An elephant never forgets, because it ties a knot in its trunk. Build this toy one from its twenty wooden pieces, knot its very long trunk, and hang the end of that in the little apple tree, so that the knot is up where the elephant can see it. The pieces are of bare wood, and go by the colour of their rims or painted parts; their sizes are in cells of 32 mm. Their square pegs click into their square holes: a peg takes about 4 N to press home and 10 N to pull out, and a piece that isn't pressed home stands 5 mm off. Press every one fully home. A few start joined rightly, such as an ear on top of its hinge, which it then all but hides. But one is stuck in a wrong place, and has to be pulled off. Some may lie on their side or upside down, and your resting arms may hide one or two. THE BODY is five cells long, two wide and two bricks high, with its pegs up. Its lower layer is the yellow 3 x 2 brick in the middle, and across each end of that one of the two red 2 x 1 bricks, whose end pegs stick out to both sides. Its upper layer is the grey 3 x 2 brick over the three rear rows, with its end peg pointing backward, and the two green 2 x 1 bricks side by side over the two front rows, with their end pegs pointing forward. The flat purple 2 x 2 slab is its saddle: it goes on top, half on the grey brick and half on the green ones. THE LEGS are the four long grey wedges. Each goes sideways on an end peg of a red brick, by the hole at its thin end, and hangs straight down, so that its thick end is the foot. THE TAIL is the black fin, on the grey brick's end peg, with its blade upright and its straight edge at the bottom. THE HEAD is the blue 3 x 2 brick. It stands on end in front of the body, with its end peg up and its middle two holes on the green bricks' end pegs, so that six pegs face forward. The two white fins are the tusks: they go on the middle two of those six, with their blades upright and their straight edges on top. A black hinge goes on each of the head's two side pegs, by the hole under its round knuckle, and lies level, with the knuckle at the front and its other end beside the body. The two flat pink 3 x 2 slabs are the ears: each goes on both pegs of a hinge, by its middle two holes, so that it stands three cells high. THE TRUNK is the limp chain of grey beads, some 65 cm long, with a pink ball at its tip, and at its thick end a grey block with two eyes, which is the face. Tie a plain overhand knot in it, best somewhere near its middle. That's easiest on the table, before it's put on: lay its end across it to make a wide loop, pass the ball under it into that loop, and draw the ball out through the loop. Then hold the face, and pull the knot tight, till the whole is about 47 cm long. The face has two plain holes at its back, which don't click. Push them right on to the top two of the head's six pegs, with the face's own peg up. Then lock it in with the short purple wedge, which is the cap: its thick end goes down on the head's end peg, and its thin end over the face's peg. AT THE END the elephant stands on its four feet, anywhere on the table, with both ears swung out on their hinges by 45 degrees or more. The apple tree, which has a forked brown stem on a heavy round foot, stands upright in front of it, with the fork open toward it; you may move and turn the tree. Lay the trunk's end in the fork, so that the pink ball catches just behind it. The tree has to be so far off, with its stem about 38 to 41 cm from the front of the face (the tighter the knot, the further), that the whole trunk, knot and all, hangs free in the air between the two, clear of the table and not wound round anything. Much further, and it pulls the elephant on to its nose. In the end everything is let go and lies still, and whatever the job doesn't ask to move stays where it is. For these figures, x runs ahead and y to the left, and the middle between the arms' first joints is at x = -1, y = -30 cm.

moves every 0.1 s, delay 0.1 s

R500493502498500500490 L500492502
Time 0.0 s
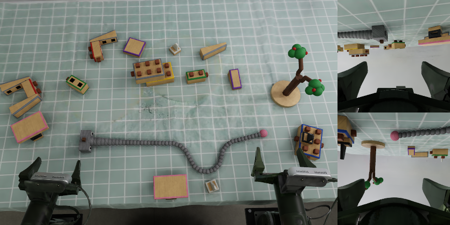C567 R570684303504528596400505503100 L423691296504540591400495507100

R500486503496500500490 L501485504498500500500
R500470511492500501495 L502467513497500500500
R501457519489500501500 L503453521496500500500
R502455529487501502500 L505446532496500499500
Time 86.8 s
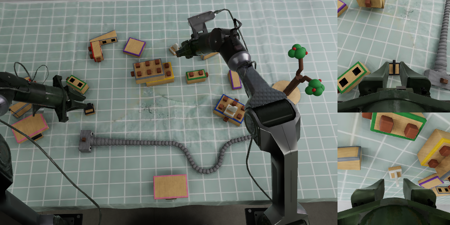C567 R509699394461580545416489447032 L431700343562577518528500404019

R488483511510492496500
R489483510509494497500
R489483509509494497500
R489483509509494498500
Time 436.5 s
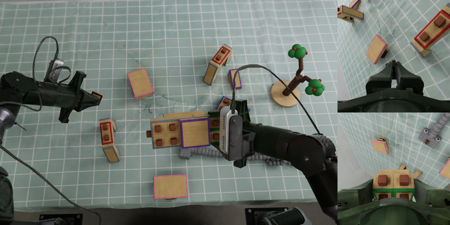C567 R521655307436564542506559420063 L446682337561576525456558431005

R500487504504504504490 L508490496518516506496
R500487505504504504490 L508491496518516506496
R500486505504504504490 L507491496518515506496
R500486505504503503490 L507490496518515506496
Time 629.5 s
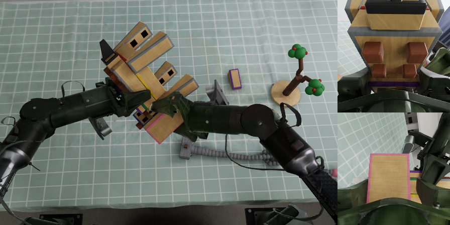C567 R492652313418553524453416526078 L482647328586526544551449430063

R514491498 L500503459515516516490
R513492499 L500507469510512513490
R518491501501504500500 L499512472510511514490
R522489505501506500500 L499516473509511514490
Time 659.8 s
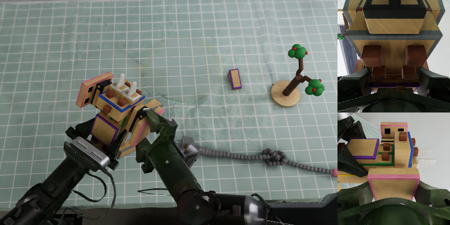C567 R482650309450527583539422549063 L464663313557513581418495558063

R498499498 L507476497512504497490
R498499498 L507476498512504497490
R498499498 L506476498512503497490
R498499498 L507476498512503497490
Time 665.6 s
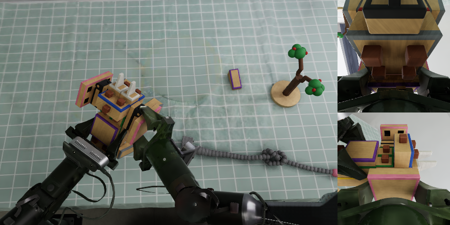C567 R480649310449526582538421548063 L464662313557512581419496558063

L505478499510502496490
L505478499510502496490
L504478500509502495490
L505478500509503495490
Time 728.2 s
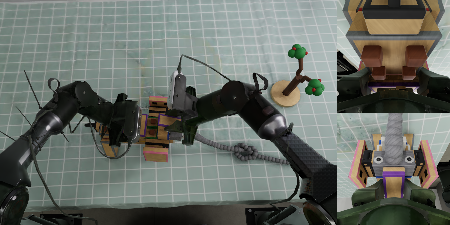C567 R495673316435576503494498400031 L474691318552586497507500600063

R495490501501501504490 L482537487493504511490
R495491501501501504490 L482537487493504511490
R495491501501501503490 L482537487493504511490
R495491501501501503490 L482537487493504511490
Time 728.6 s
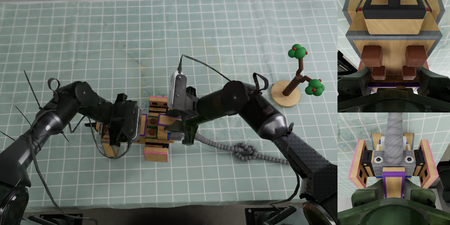C567 R495673316434575503494498400031 L474691318552586497507500600063

R495491501501501503490 L481537488493504511490
R495491501501501503490 L481537488493504511490
R495491501501501503490 L482537488493504511490
R495491501501501503490 L482537487492504511490
R496492502501501503490 L482537487492504511490
R496492502501501503490 L482537487493504511490
R497495501501500502490 L486530489494504509490
R498497500 L490524492495503507490
R499499500500500501490 L492521493496502506490
R499500500 L494517495497502504490
R499500500500500501516 L493517495497502505490
R499500499500500501516 L492518495497502505490
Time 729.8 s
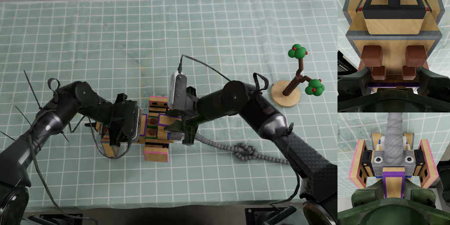C567 R495673316434575503494498400033 L474691318552586497507500600063

R499500499500499500512 L493518494496502505490
R501502499 L493518495497502505490
R502503499 L493518494497502505490
R502503500 L492519494496502505490
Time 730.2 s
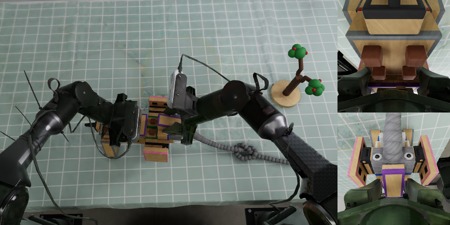C567 R494672316432573503493497400045 L474691318552586497507500600063

R503502500 L492519495496502505490
R503501500 L493518494497502505490
R506494499 L493518494497502505490
R508488499 L493519494496502505490
R516481500500501497500 L493519494496502505490
R523476500499503496500 L493518494497502505490
R532481504497509494500 L493518494497502505490
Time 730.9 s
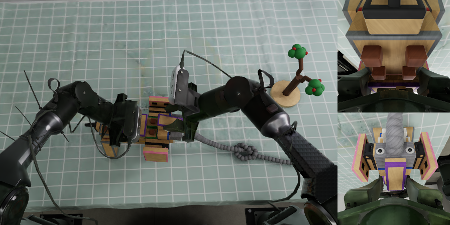C567 R496667317432573503492497400045 L474691318552586497507500600063

R538489507495514493500 L493518494496502505490
R542498508494518492500 L492519495496502505490
R544501509494520491500 L492519495497502505490
R544503507493520491500 L493518494497502505490
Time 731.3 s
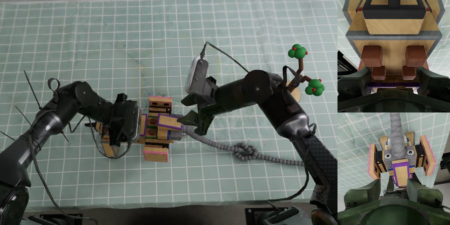C567 R507663321437577511472492404045 L474691318552586497507500600063

R545505506492521491500 L493518494496502505490
R544507503492521492500 L493519494496502505490
R544509502492521492500 L493518494497502505490
R541514501492521492500 L493517494497502505490
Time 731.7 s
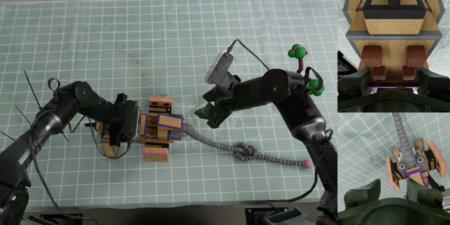C567 R518663324445581518452487413045 L474691318552586497507500600063

R539517500491522492500 L493515495497502505490
R537520499491522492500 L494509496497502504490
R537520501491522493500 L495503496498501503490
R537519501493522493500 L496496498499500503490
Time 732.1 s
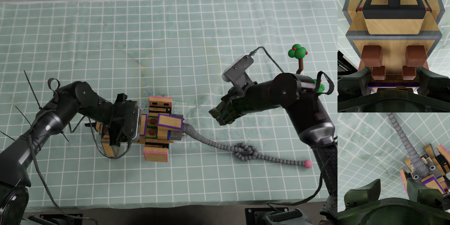C567 R529667325455586522432482429045 L474691318552586497507500600063

R537518501493523493500 L496490501499500502490
R537518500494523493500 L494488506500495501490
R537517499494523493500 L492486512500489500490
R538517498494523493500 L489487519500482499490
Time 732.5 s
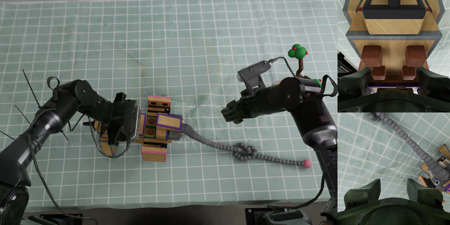C567 R539673326466591524414480454045 L473690319550587496505501600063

R538516497495523493500 L486487526501477498490
R538516496495523493500 L487490527503478498490
R538516495495523493500 L489493526504480498490
R538515494496523493500 L494495518504486498490
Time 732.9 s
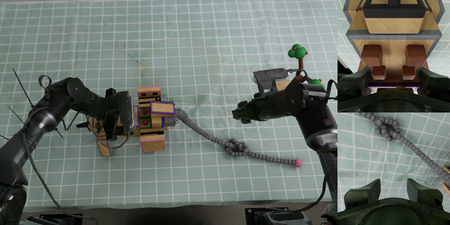C567 R548678326475593525405481476045 L469690324549587504488503599063

R538514493496523493500 L497496512503491498490
R538514492497523493500 L499495508502494498490
R538514491497523493500 L499495507502495498490
R538513490497523493500 L499495507502495499490
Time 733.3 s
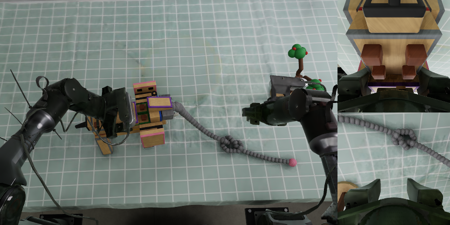C567 R559683324487596526401486506045 L468690326549587508482502598063

R537512489497523493500 L499495507503495499490
R537512488498523492500 L500495507503495499490
R537511487498523492500 L500495507502495499490
R537511486499524493500 L499495507502496499490
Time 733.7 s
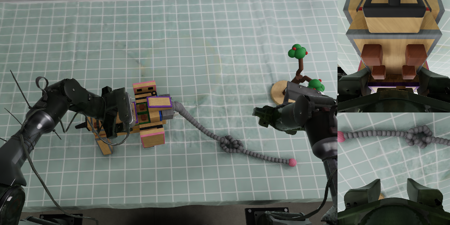C567 R568686322497597524405490529045 L468690326550586508481502598063

R536510486499523493500 L499495507502496499490
R536510485500523493500 L499495507502496499490
R535510484500523492500 L500495507502496499490
R535509483500523492500 L500495507502496499490
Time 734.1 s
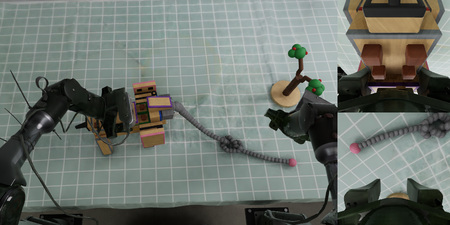C567 R578690318508597523416494554045 L468690326550586508481502598063

R534508482500523492500 L499495507502496499490
R533508481501522493500 L499495507502496499490
R529507482501519493500 L500495507502496499490
R524505485501515494500 L500495506502496499490
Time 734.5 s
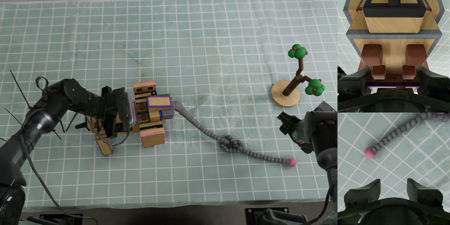C567 R587693313519596519435498576045 L467690326550586509480501598063

R521503488501512494500 L500495506502497499490
R518502489501510494500 L500495505502497499490
R517502489500508494500 L500495505502497499490
R515502490500507495500 L500495505502497499490
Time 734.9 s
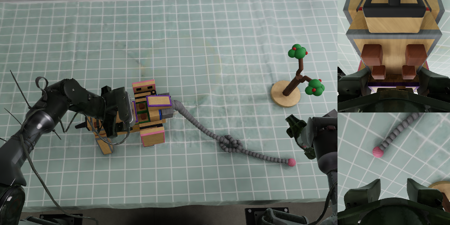C567 R592695311524595518446498584045 L467690326550586509480501598063

R514502490500507495500 L500495505502497499490
R512501492500504495500 L500495505502497499490
R512501492500504495500 L500495504502498499490
R512501492500504495500 L501495503
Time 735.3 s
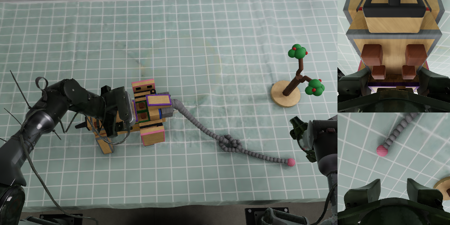C567 R594695309527595517452498588045 L467691327549586511478500598063

R511500492499504496500 L501495501
R509500493499502496500 L502495499
R508499495499500496500 L503495499
R507499495499499496500 L503495499
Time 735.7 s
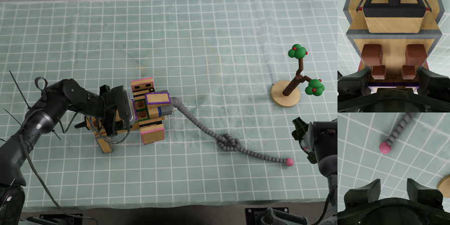C567 R595696309528595516456497590045 L467691328549586512477500597063

R507499495499499496500 L502495499
R507499495499499497500 L503495499
R507499495499499497500 L503495499
R506499496499499497500 L502495499
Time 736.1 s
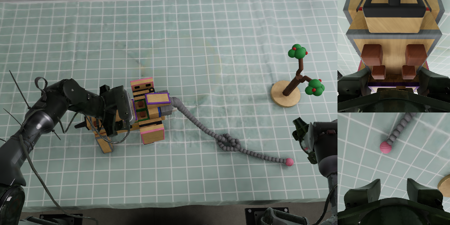C567 R596696308528595516457497590045 L467691328549586512477500597063

R505499496499499497500 L503495499
R505500496499498497500 L503495499
R505500496499498497500 L503495499
R505499496499498497500 L502495499
R505499496498499497500 L503495499
